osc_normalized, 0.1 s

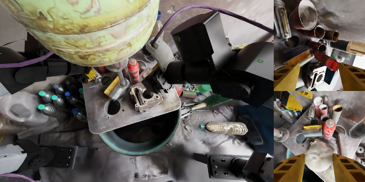R 267 -27 206, 35 60 -72, 82 -57 -8, 47. L 330 170 166, 55 -37 -75, 53 -54 66, 70. Camera 71 -5 542, 38 5 -92, 5 -100 -4

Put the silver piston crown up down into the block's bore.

[-0.030, -0.027, -0.037, -0.103, 0.048, -0.001, 0.96, -0.013, 0.036, -0.047, 0.097, 0.037, 0.031, -0.51]
